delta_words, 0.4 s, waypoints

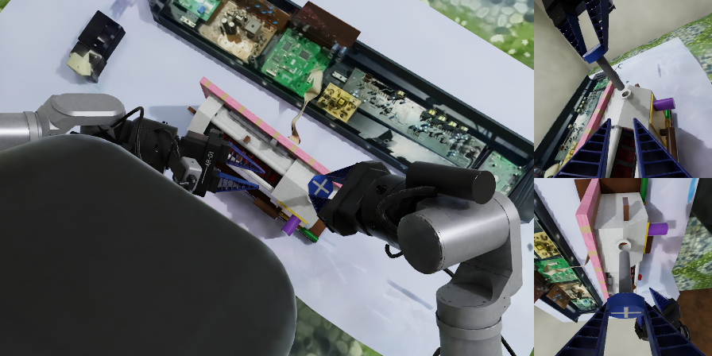R 90 737 117, -38 89 27, -61 -2 -79, 40. L -18 798 144, 94 17 -28, -33 47 -82, 28. Camera 989, 0 98 18, 100 0 0

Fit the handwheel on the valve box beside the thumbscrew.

R right 7 down 8 away 7 tipnear 5 tipleft 4 close 40 L right 0 tipaway 0 close 1
